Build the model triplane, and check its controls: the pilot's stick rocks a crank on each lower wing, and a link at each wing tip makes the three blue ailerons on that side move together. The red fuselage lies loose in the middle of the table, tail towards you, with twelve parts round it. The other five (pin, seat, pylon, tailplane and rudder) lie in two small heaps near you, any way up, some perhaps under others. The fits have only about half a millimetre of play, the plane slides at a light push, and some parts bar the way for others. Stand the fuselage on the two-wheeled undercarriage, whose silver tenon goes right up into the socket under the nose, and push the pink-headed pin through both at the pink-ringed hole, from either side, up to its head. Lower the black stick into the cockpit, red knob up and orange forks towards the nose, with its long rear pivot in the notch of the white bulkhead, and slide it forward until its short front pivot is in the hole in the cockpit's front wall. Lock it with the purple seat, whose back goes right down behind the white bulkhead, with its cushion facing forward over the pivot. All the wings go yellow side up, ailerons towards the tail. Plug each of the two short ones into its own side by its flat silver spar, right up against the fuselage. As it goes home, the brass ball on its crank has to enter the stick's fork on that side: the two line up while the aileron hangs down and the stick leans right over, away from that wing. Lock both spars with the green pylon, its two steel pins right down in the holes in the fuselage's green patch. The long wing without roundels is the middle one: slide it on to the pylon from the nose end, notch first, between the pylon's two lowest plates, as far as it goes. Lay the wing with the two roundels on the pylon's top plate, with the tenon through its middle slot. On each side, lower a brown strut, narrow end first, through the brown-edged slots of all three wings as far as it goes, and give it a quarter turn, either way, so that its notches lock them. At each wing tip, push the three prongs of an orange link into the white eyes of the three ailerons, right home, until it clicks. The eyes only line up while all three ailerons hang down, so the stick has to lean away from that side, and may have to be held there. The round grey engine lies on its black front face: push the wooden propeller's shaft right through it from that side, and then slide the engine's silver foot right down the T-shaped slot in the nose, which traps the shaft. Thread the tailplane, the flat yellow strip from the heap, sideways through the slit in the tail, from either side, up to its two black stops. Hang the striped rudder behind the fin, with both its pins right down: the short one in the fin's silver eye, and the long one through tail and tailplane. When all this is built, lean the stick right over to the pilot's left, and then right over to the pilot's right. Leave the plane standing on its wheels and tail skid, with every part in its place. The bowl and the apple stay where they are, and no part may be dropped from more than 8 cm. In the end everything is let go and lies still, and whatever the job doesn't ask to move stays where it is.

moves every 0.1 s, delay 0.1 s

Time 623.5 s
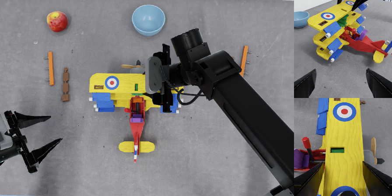C571 R499652312436575514501482598054 L442651281579538548552500415067

R501503502
R501502501
hold
hold
hold
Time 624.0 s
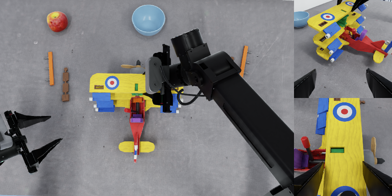C571 R499653312436575514501482598054 L442651281579538548552500415067

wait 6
R500503501
R500505502
R500507502
R501507502
R500505501
